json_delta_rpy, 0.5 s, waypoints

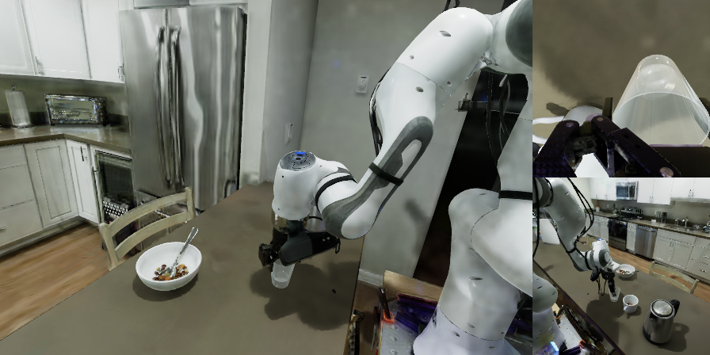R 411 -19 65, 9 -27 -96, 63 76 -15, 76. Camera 228 555 530, 38 -86 -34, -90 -43 8

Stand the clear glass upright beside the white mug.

{"arm": {"position": {"x": 7.7, "y": 1.3, "z": -7.2}, "rotation": {"roll": 0.1, "pitch": -1.4, "yaw": -0.2}, "grip": 0.41}}
